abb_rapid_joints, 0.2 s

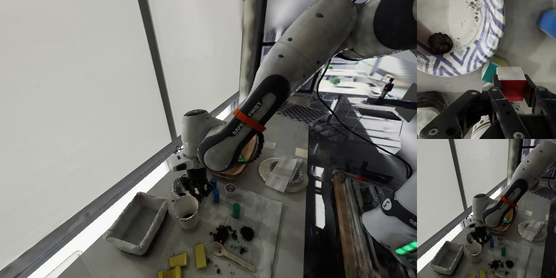R joints -4 36 21 -110 -6 145 -81, 601 205 71, -2 16 -99, -99 -15 -1, 30. Camera 362 467 579, 45 -70 -56, -86 -51 -6
MoveAbsJ [-4.1,35.7,21.2,-109.6,-6.0,145.2,-81.2], vmax, fine, tool0;
g_MoveTo 30.3;

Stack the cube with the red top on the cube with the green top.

MoveAbsJ [-4.0,39.1,21.6,-105.8,-6.4,143.8,-83.7], vmax, fine, tool0;
g_MoveTo 0.1;
